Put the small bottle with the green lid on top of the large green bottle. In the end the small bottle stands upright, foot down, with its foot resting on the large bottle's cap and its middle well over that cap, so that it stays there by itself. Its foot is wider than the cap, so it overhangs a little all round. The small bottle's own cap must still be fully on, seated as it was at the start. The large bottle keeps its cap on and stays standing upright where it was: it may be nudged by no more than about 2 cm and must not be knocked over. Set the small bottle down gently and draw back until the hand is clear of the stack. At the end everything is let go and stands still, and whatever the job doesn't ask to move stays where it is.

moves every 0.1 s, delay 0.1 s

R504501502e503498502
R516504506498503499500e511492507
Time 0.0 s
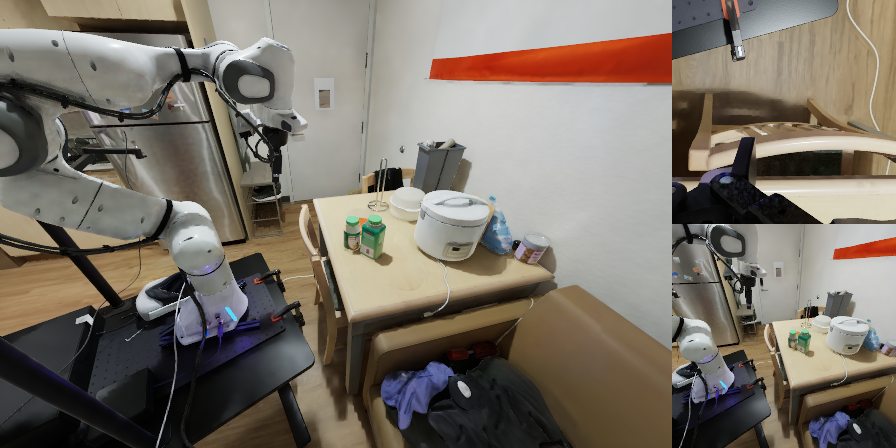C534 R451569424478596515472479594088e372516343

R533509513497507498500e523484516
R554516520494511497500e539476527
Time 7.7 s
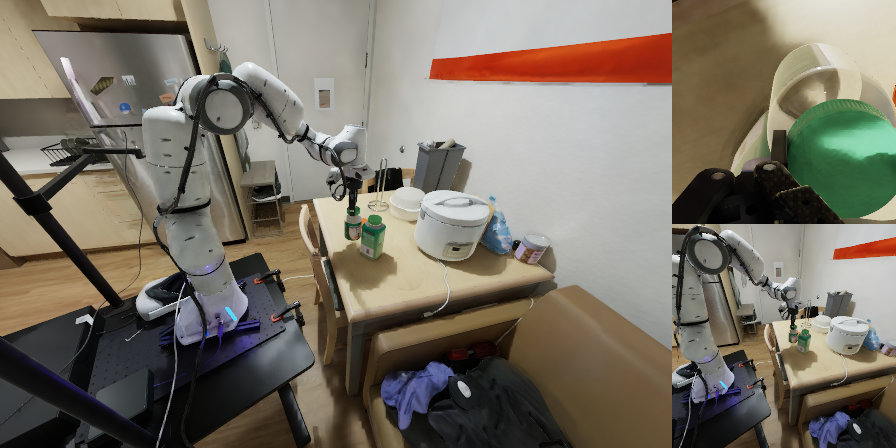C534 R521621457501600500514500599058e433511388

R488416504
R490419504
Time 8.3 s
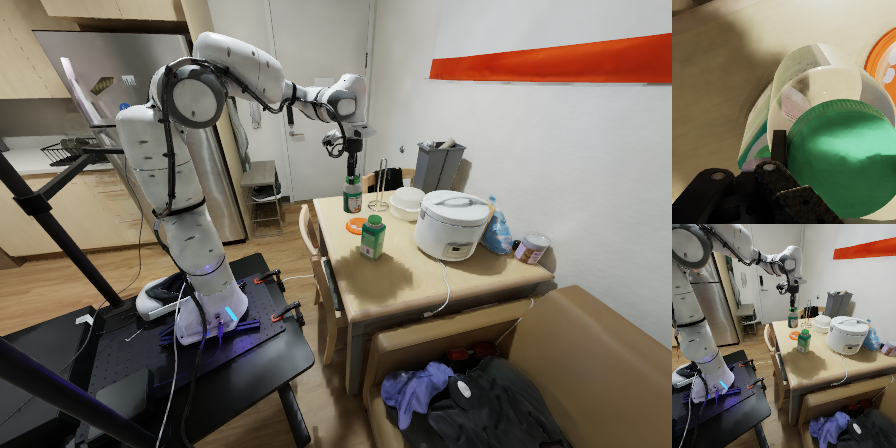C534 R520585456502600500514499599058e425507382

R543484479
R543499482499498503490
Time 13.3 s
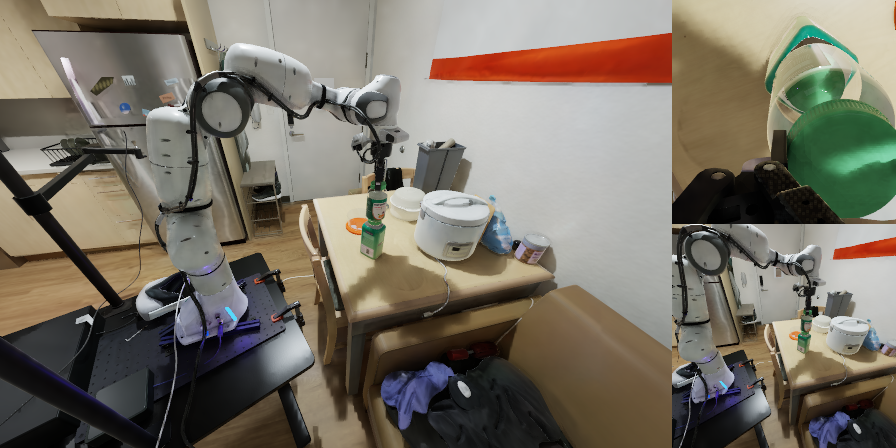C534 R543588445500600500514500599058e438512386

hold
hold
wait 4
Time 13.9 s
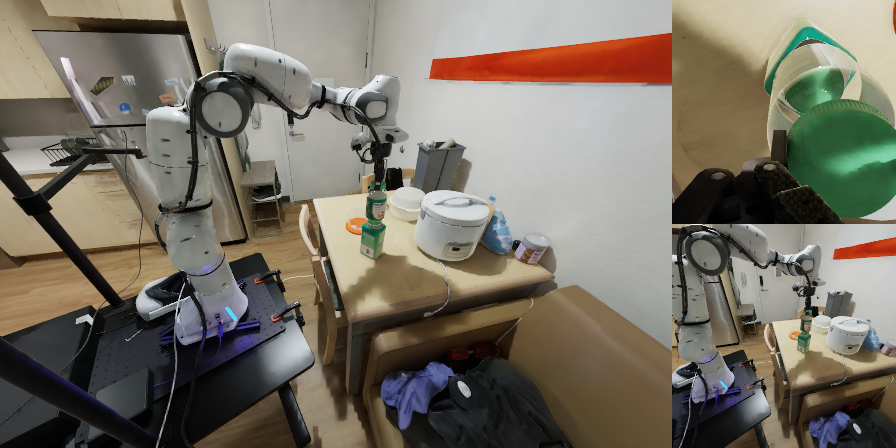C534 R543589445500600500514500599058e438512386

R500500499500500500530
R500500499500500500530
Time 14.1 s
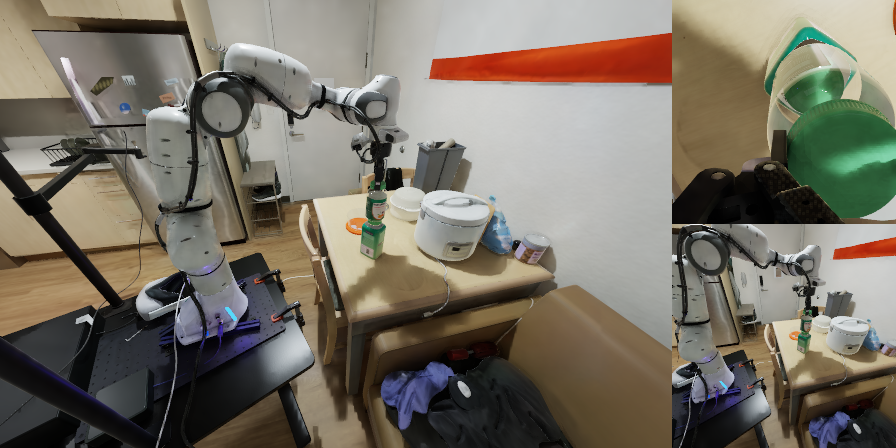C534 R543589445500600500514500599058e438512386

R500500499500500500530
R501500499500500500521
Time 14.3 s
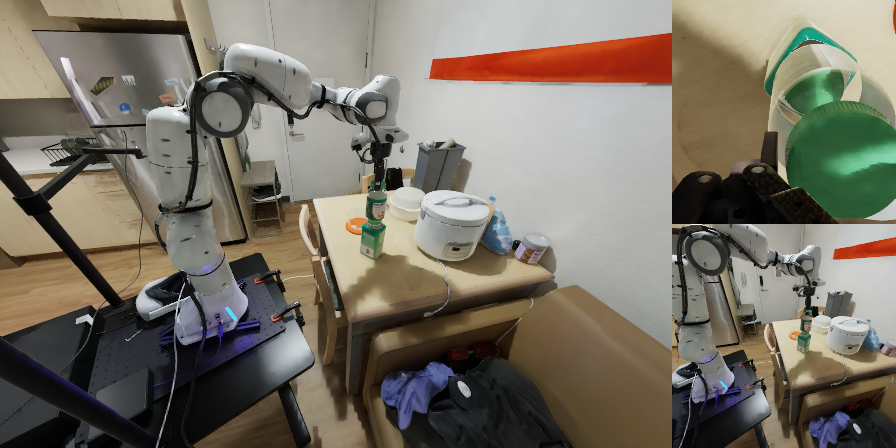C534 R542589445500600500514500599071e438512386

R501499499500500500511
hold
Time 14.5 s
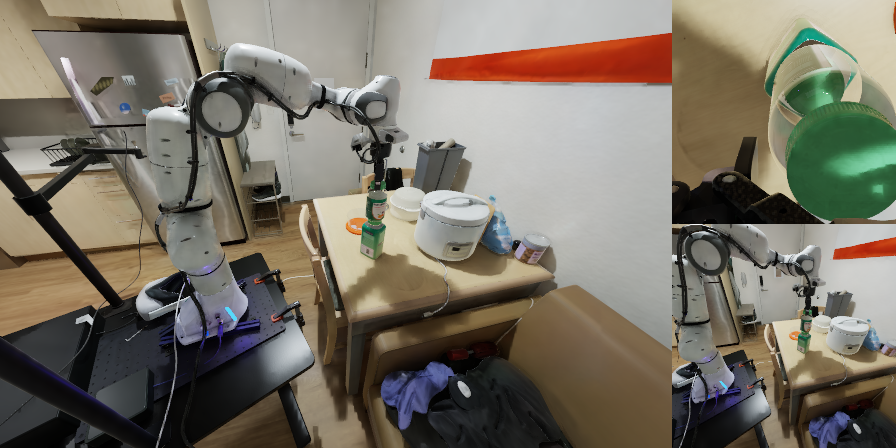C534 R542589445500600500514500599087e438512386

hold
hold
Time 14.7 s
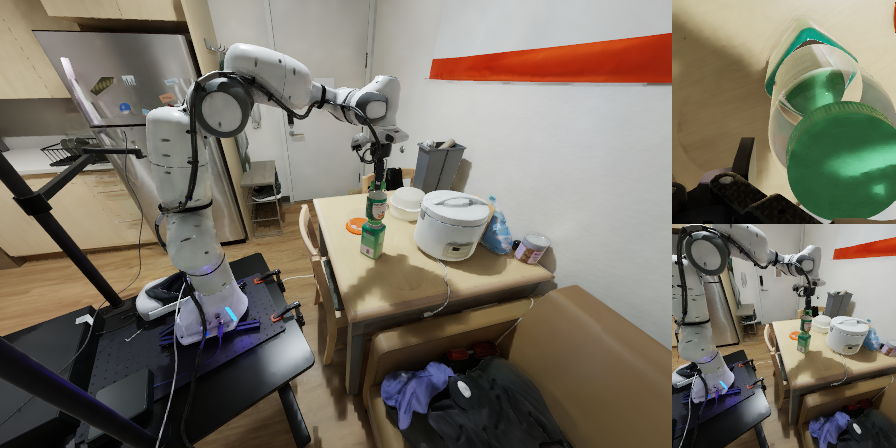C534 R543589445500600500514500599088e438512386

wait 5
R499483500
R498467501
R487449502
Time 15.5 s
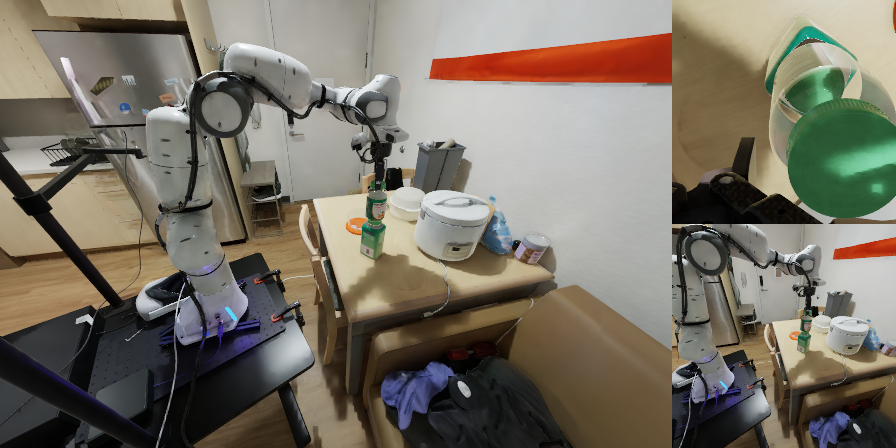C534 R543587445500600500514500599088e438512386

R477437503
R466438504
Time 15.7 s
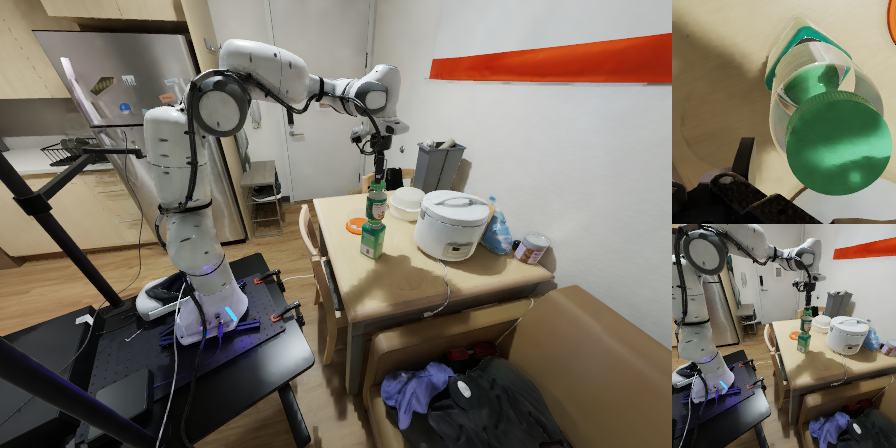C534 R541580445501600501513499599088e437511385

R460444505
R469465504
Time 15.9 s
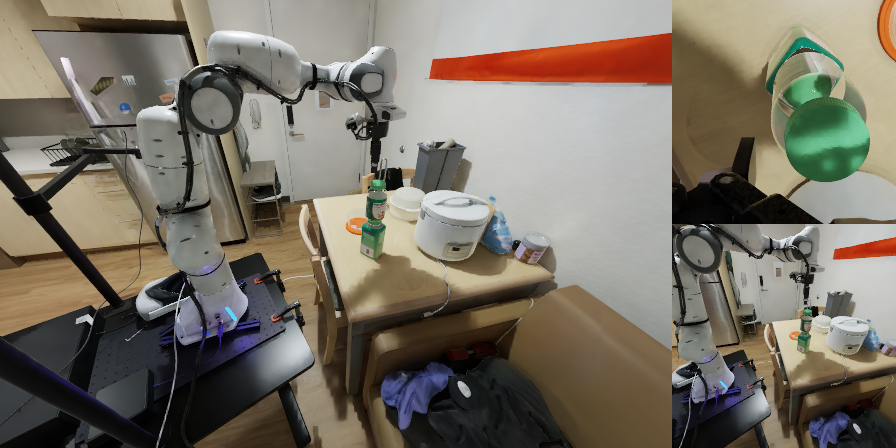C534 R536570446501600501513499599088e433510384

R482483502
R493498500
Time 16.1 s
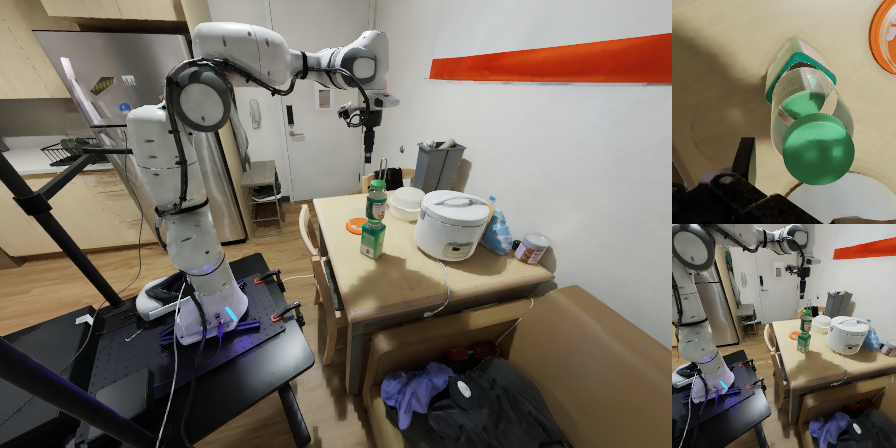C534 R531563447501600502513498599088e430508382

R499505498
R500507498498501502500
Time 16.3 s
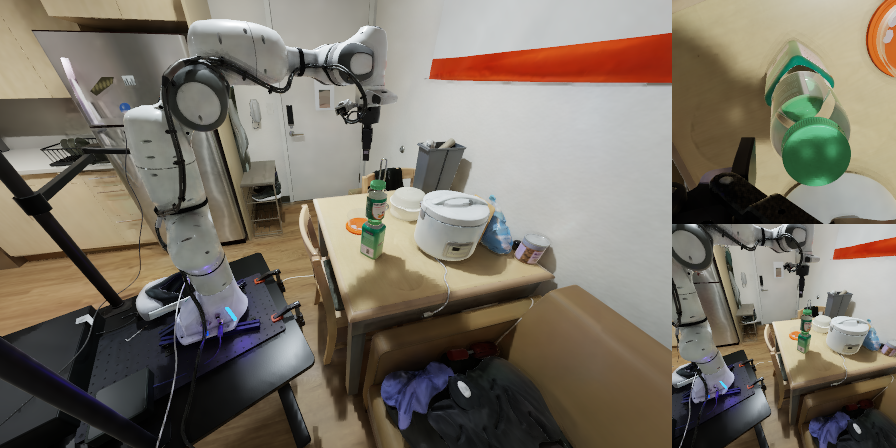C534 R530562447501600502513498599088e429508382

R501506499
R501505499
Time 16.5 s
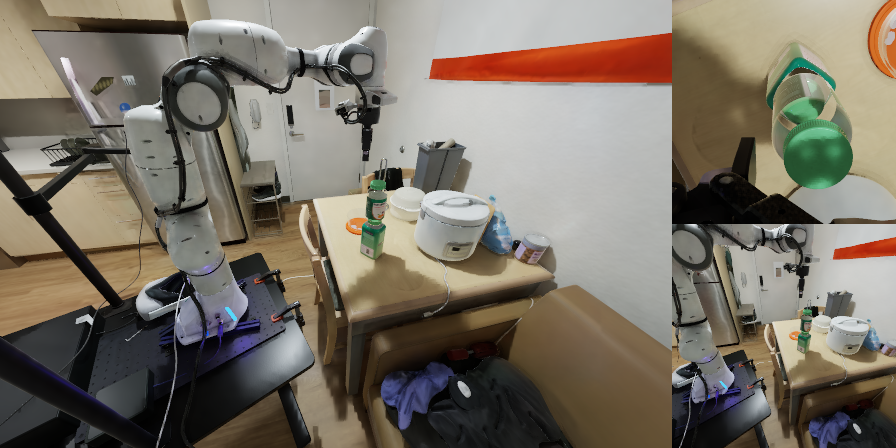C534 R530563447500600501513499599088e430508382

R502502500
hold
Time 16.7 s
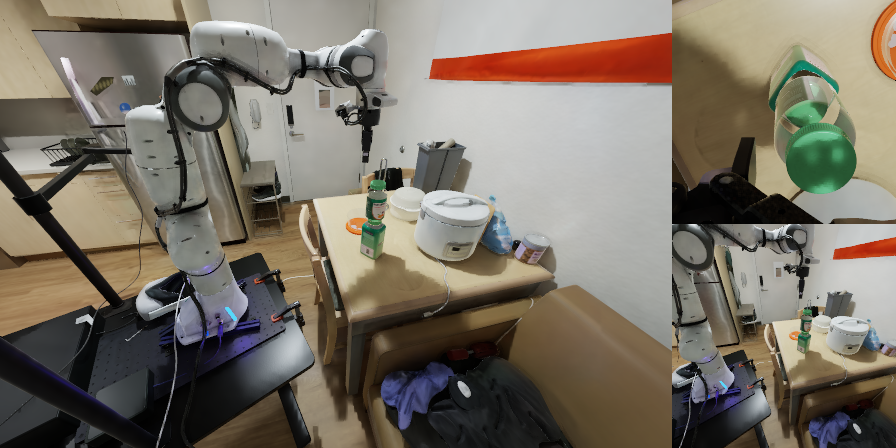C534 R530564447500600501514499599088e430508382

R501498500
R501497500
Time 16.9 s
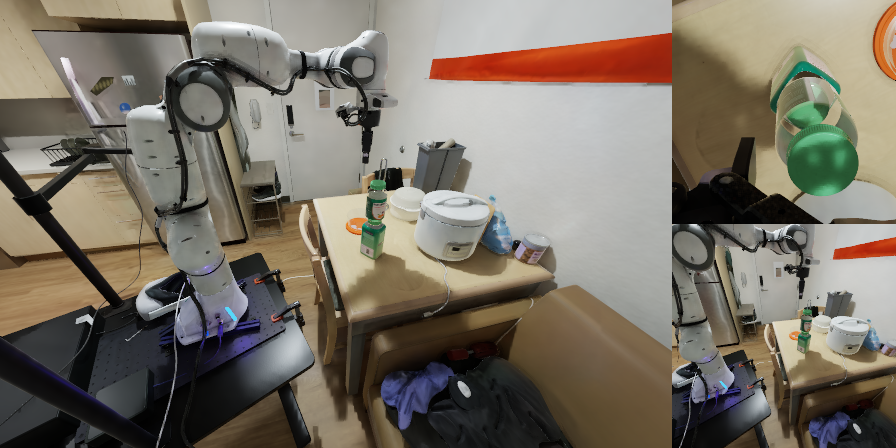C534 R530564447499600500514500599088e430508382

R501497500
R501498500
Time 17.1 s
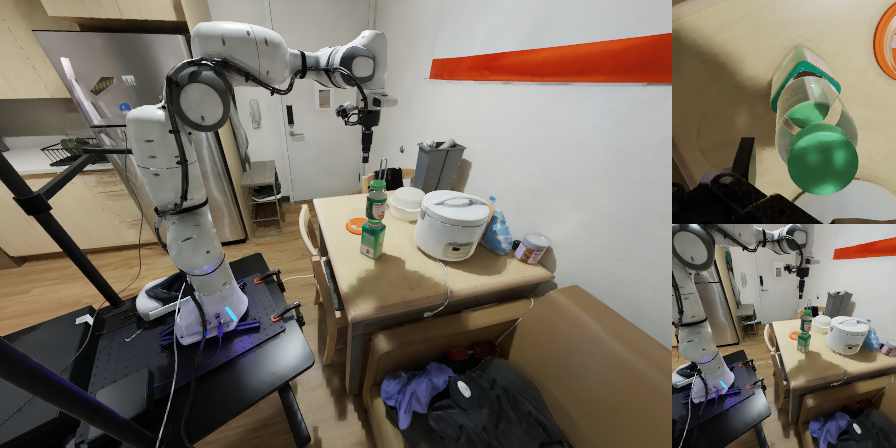C534 R530564447500600500514500599088e430508382

hold
hold
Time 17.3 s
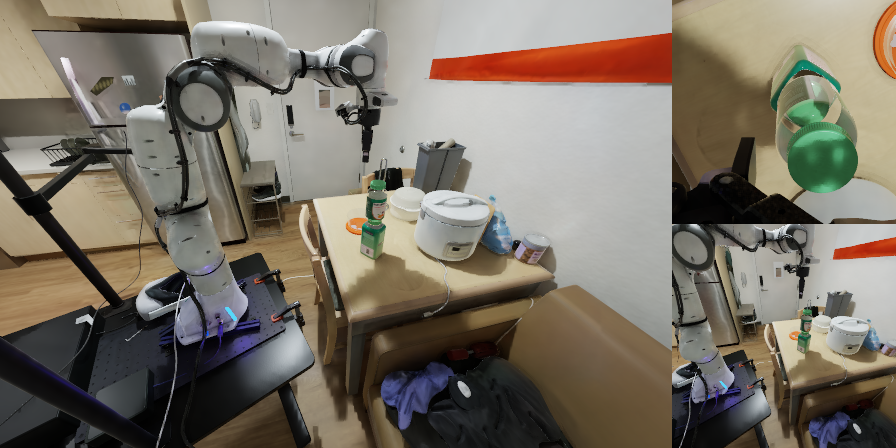C534 R530563447500600500514500599088e430508382

hold
hold
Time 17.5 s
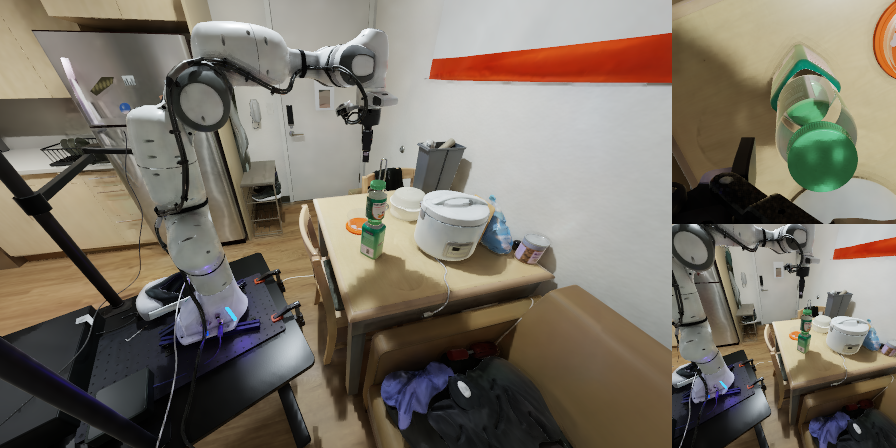C534 R530563447500600500514500599088e430508382

hold
hold
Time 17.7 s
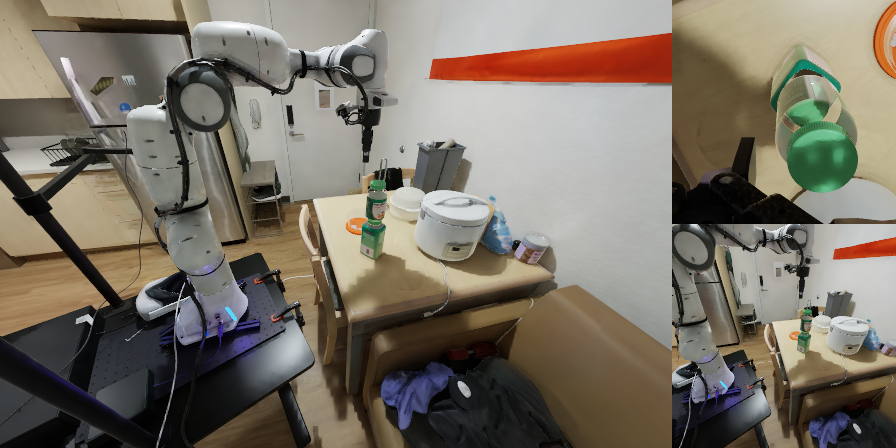C534 R530564447500600500514500599088e430508382

hold
hold
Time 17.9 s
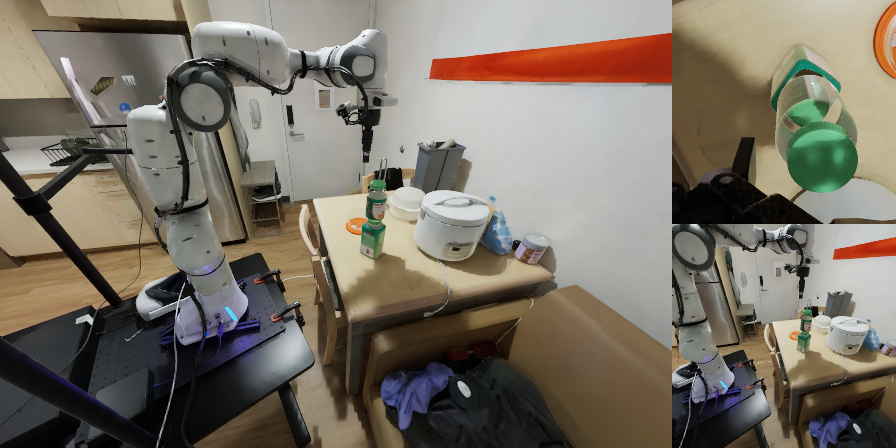C534 R530564447500600500514500599088e430508382

hold
hold
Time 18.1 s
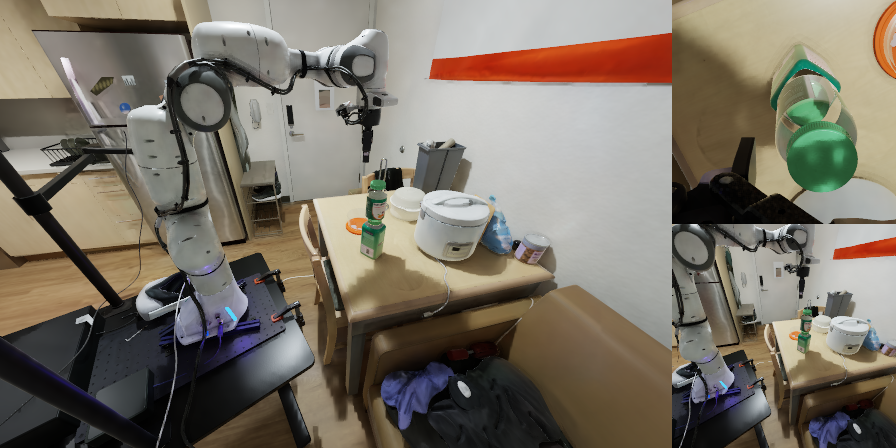C534 R530564447500600500514500599088e430508382

hold
hold
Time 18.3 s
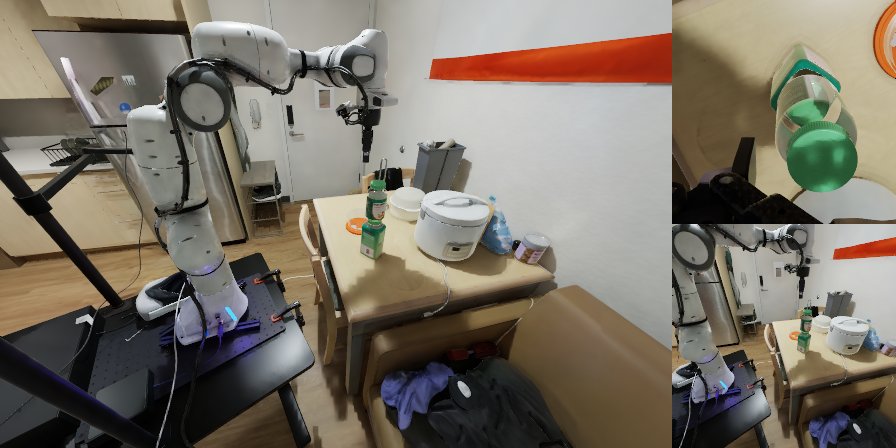C534 R530564447500600500514500599088e430508382

hold
hold
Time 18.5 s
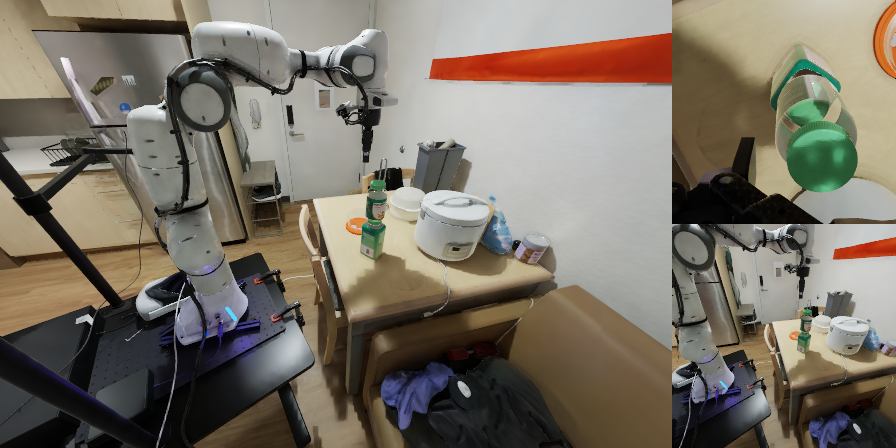C534 R530564447500600500514500599088e430508382

done
